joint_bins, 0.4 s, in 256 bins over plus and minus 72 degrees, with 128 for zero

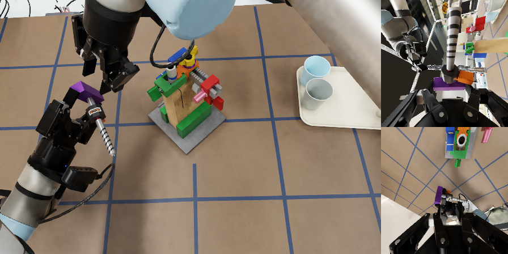R joints 118 -70 64 272 -62 74, 462 158 386, -18 44 -88, -73 -66 -18, 43. L joints -66 -127 -140 -245 38 67, 482 210 302, 81 -50 29, 24 -16 -96, 81. Camera 170 -22 809, 41 3 -91, -2 -100 -4

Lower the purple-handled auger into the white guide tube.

133 136 105 137 104 65 126 119 127 155 134 128 173 118
